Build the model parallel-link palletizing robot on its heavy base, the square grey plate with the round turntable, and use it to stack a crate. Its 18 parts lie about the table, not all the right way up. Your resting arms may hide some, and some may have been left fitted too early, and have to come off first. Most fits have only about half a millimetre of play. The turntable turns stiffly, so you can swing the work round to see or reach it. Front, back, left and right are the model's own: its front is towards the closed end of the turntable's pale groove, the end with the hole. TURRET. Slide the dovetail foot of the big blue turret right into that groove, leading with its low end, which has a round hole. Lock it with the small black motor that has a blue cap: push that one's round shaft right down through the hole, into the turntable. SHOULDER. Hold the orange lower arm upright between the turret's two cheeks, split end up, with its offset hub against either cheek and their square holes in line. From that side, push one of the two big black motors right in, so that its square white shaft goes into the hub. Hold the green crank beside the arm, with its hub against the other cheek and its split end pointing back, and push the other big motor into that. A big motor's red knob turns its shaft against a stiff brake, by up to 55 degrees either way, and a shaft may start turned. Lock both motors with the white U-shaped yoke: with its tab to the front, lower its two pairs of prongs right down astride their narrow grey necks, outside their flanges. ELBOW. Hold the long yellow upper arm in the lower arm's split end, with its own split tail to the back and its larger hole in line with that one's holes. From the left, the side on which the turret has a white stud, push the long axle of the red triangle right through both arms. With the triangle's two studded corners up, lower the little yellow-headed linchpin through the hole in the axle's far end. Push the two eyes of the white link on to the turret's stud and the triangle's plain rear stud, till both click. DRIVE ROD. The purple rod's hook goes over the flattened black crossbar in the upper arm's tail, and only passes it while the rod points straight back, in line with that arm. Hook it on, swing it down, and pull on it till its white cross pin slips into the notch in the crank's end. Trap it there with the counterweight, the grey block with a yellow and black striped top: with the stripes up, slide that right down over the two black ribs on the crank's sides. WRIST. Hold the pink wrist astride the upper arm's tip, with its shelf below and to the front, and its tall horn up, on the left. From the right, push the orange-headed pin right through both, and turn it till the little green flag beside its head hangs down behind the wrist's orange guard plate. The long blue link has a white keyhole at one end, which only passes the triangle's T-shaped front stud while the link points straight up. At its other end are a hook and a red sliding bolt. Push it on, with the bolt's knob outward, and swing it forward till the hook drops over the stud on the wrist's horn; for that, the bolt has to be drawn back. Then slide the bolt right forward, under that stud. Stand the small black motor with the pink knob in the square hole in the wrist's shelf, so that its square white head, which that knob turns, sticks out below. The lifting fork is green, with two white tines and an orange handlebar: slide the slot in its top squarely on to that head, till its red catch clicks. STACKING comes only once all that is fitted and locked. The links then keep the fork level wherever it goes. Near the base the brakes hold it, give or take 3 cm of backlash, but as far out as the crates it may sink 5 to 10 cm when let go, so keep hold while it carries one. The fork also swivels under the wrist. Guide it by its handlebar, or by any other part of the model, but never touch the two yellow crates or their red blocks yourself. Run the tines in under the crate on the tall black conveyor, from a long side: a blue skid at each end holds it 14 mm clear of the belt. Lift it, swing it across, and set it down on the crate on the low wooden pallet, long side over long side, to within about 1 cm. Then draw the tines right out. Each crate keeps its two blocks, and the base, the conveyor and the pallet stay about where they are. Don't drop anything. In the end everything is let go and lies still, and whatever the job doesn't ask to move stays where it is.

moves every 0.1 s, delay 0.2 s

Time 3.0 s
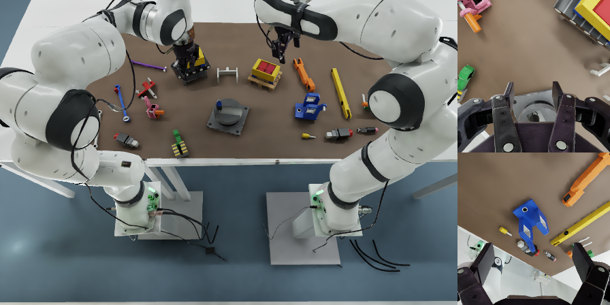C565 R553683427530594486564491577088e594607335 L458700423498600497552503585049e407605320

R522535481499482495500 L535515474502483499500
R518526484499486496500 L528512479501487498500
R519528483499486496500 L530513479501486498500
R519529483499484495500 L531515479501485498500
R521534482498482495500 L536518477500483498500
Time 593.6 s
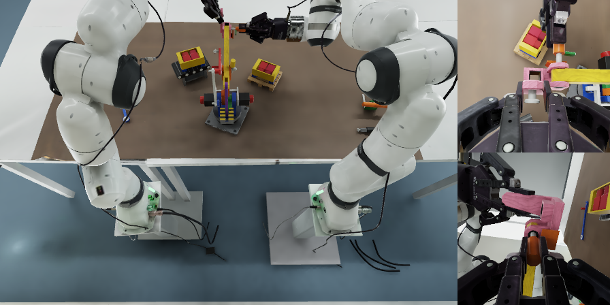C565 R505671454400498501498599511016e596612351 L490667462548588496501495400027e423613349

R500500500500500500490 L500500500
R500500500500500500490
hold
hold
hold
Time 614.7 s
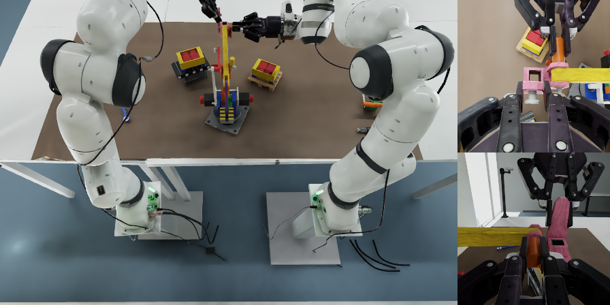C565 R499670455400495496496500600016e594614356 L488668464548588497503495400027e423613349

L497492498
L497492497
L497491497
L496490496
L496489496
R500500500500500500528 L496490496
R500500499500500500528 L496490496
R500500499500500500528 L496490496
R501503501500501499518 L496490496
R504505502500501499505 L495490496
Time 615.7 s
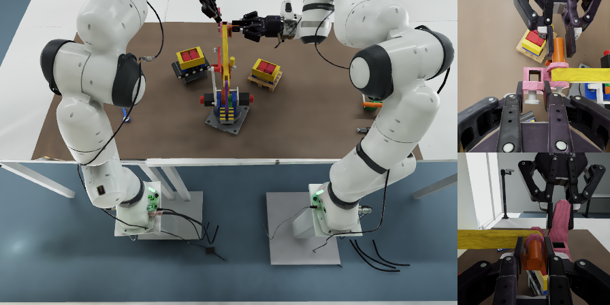C565 R499669455400495495495499600033e594614356 L488668464548588497503495400027e422613349

R504505502 L495490496
R504505502 L495491496
R503505501 L496492495
R502505500 L497494496
R501504499 L498497496
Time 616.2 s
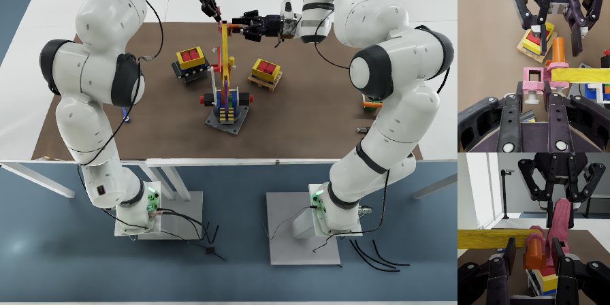C565 R499668455400495496496499600044e594614356 L487666464547588498503496400027e422613349

R501503499 L499499497
R501502499 L500501497
R508501500 L500501498
R515501500 L500501498
R523501500 L500501498
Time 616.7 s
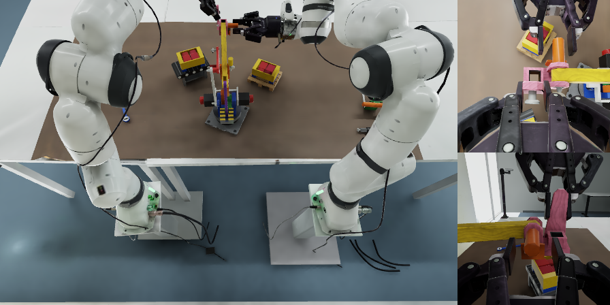C565 R499669455400495496496500600044e594614356 L487665463547588498503496400027e421613349

R528500498 L500501498
R531501496499498500500
R532501496497497499500
R522502496489497499500
R511501496481496498500
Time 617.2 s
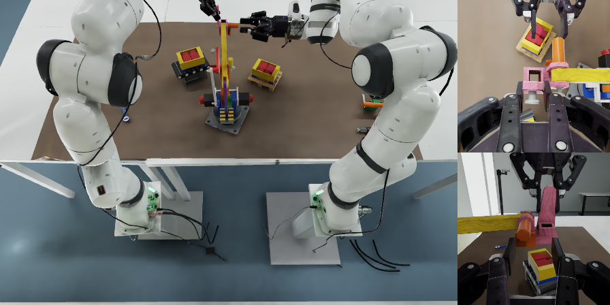C565 R507671458400495498498501600044e596614357 L487665463547588497503496400027e421613349

R502502496476496498507
R496503496474495498507
R495503498473495498507
R493505499472495498500
R492506501472495497500
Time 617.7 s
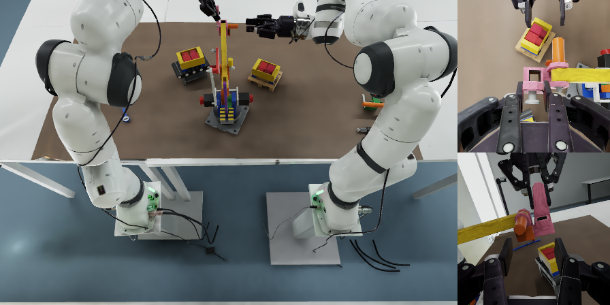C565 R511671459400494499498526596051e597614357 L487665463548588497503495400027e421613349

R491507503472496497500
R490507505473496497500
R490506506473496497500
R489506507473496497500
R489506508473496497500
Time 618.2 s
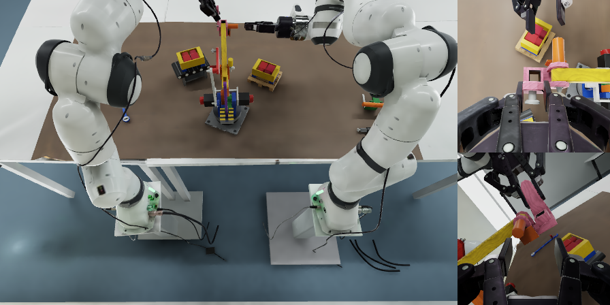C565 R510672458400494499495559580052e597615358 L487665463548588497503495400027e421613349

R489506508473496497500
R489506508473496497500
R489506508472496497500
R488506508472496497500
R488506508473496497500
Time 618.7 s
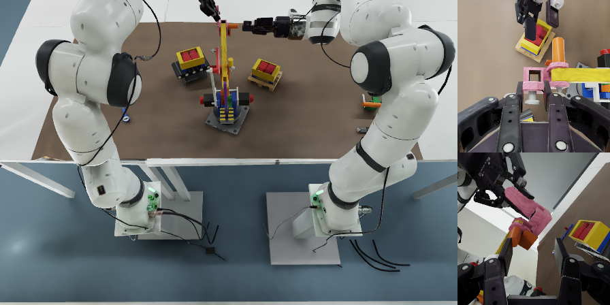C565 R508673460400495498495584554052e596616359 L487665463548588497503495400027e421613349

R488506508473496497500
R488506507473497497500
R488506507473497497500
R487506506477497498500
R487505506480497498500
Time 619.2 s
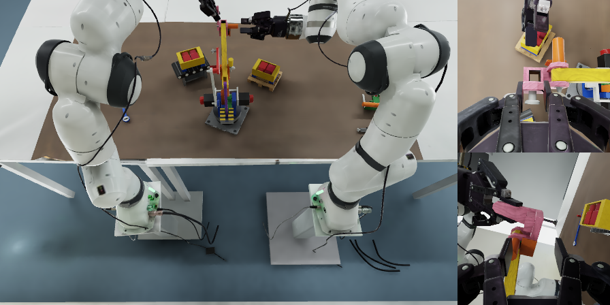C565 R506675462400495498495598520052e595617362 L487665463548588497503495400027e421613349

R484504506487497498500
R483503506493498498500
R482502505498498499500
R482501505
R483501505
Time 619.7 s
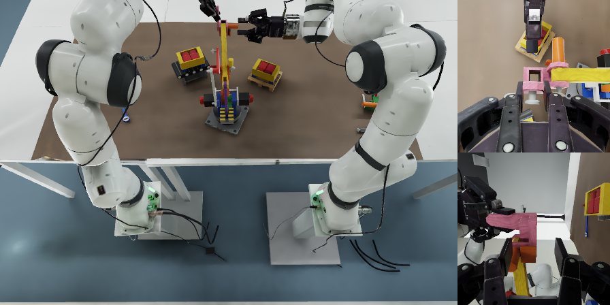C565 R503676463400496498496600500052e594618363 L487665462548588497503495400027e421613349

R483500506
R484500506
R487499506
R489499507
R492498507
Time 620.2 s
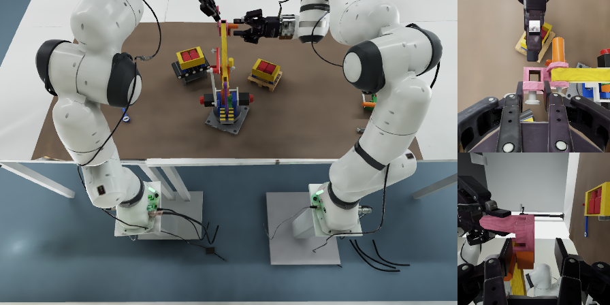C565 R499677462400497497497600500052e593619364 L487665462548588497503495400027e421613349

R493498507
R493498506
R493499506
R493499506
R495500504
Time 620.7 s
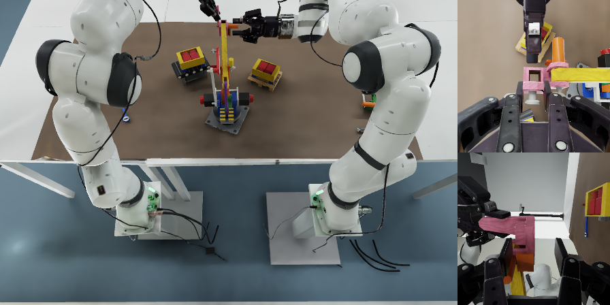C565 R499676463400497497497600500052e593619364 L487665463548588497503496400027e421613349

R497500503
hold
hold
R501499499
R501499499
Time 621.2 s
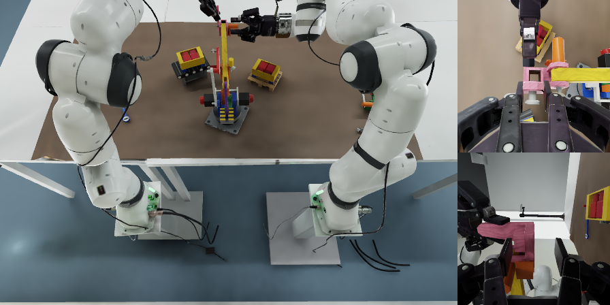C565 R497677464400496496496600500052e592620365 L487665463548588497503496400027e421613348

R501499498
R501499498
R501499498
R501499498
R501499498
R501499498
R501499498
R501499498
R501499498
R501499498
R501499498
R501499498
R495494496500501499500
R488489494500501498500
R485489494
R485492494
R487496496
R490499498
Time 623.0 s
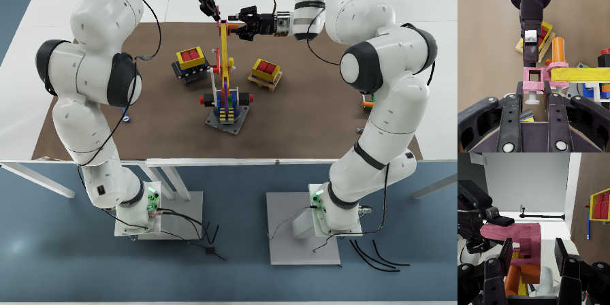C565 R494674463400497497497600500052e592619364 L487665463548588497503496400027e421613348

R491501500
R491501500
R493501501
R495501501
R497501502
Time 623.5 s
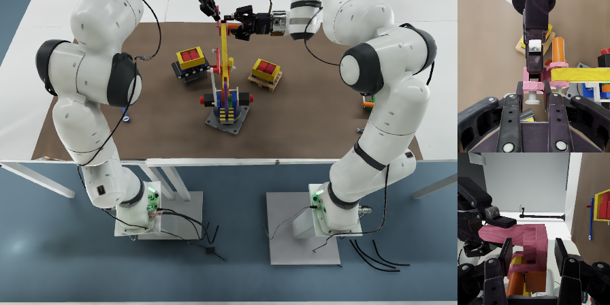C565 R490673462400497497497600500052e591619363 L487665463548588497503496400027e421613348

R498501502
R498501502
R498501502
R498501502
R498500502
R499500502
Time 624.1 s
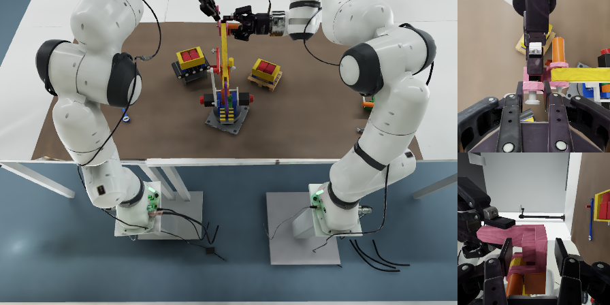C565 R490673462400498497498600500052e590619363 L487665463548588497503496400027e421613348

hold
R500500502
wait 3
R500501501500500499460
R500501501500500499460
R500501501500500500460
R500501500500500500466
